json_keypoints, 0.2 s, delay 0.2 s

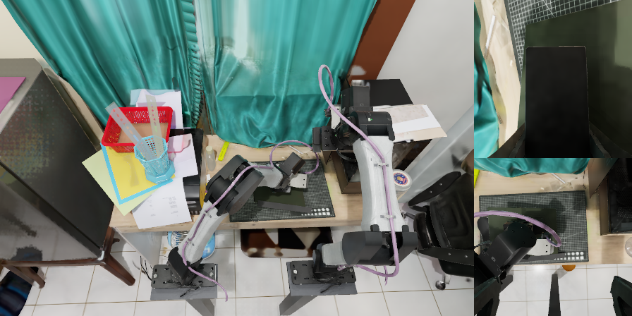R 294 -230 446, 48 1 -88, -2 -100 -2, 81. L 375 -145 114, 51 -21 -83, -84 10 -54, 35. Camera -198 49 1098, 57 -1 -82, -3 -100 -1
{"right": {"points": [236.6, -230.7, 551.0, 295.0, -179.2, 446.6, 293.0, -280.3, 444.6]}, "left": {"points": [313.9, -120.5, 214.2, 352.2, -142.5, 99.3, 398.3, -148.0, 128.9]}}

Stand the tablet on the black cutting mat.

{"right": {"points": [259.1, -192.1, 562.8, 329.5, -149.9, 463.1, 317.7, -244.3, 460.2]}, "left": {"points": [303.5, -138.0, 271.1, 378.8, -142.3, 177.2, 392.8, -147.1, 190.7]}}
